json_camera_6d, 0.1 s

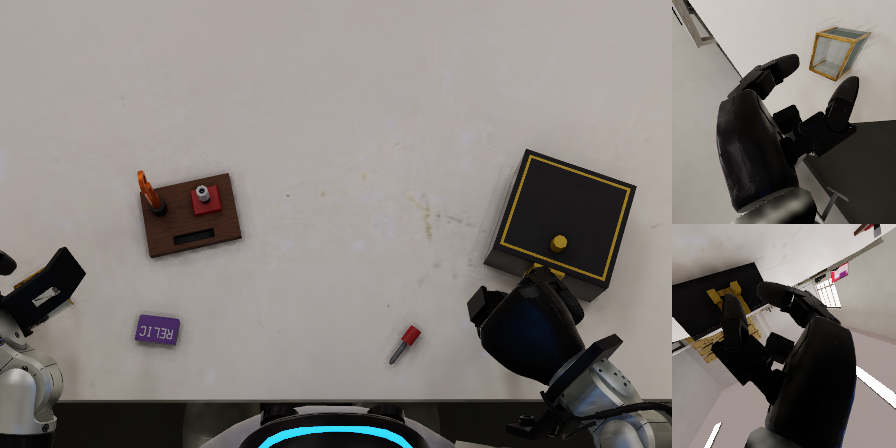R 203 91 834, 29 -27 92, -90 -41 16, 23, tips 5 70 130, 3 102 127, -40 44 61. L -344 75 844, 21 18 96, 58 77 -27, 57, tips -6 -52 133, -7 -119 135, -41 -42 56. Camera 874, -1 -34 -94
{"right": {"position": [0.203, 0.091, 0.834], "rotation": [-0.332, 0.869, 0.367, -0.896, -0.412, 0.164], "gripper": 0.023, "thumb": [0.005, 0.070, 0.130], "index": [0.003, 0.102, 0.127], "middle": [-0.040, 0.044, 0.061]}, "left": {"position": [-0.344, 0.075, 0.844], "rotation": [0.787, -0.614, -0.055, 0.580, 0.768, -0.272], "gripper": 0.057, "thumb": [-0.006, -0.052, 0.133], "index": [-0.007, -0.119, 0.135], "middle": [-0.041, -0.042, 0.056]}}

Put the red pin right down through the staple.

{"right": {"position": [0.182, 0.093, 0.827], "rotation": [-0.422, 0.889, 0.176, -0.881, -0.448, 0.152], "gripper": 0.020, "thumb": [0.005, 0.069, 0.130], "index": [0.003, 0.103, 0.127], "middle": [-0.040, 0.044, 0.061]}, "left": {"position": [-0.344, 0.075, 0.844], "rotation": [0.787, -0.615, -0.055, 0.580, 0.768, -0.272], "gripper": 0.054, "thumb": [-0.006, -0.052, 0.133], "index": [-0.007, -0.120, 0.135], "middle": [-0.041, -0.042, 0.056]}}
